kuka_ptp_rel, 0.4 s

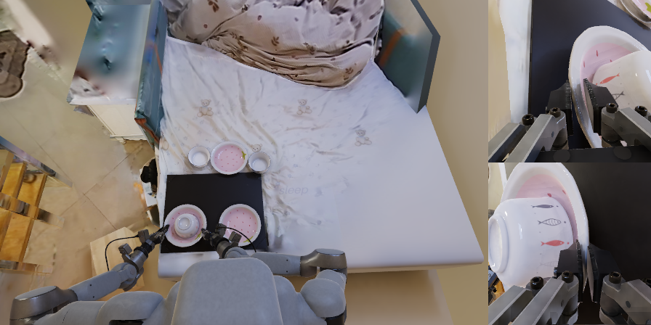R joints -40 65 -57 96 104 26 32, 330 148 48, 51 53 -68, -21 -69 -70, 9. L joints 51 -20 50 -86 -107 -28 22, 355 324 43, 73 -41 -54, -3 -81 58, 12. Camera 60 -20 1367, 43 -3 -90, -4 -100 1

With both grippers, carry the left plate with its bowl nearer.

R: PTP_REL {A1 -0.90, A2 -0.04, A3 -0.31, A4 -0.81, A5 -0.42, A6 0.40, A7 -1.16}
R: GRIP(0.0)
L: PTP_REL {A1 0.67, A2 -1.01, A3 0.29, A4 1.04, A5 0.14, A6 -0.96, A7 0.43}
L: GRIP(0.0)
